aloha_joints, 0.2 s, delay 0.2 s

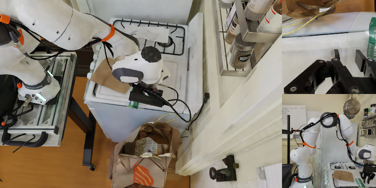R joints -38 22 28 -124 -15 141 -77, 553 -88 55, -1 2 -100, -97 23 1, 31. Camera 529 -504 909, -1 46 -89, 100 1 0
[-0.658, 0.377, 0.495, -2.169, -0.261, 2.457, -1.343, 0.36]

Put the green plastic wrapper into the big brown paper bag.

[-0.631, 0.401, 0.471, -2.169, -0.298, 2.488, -1.299, 0.00]
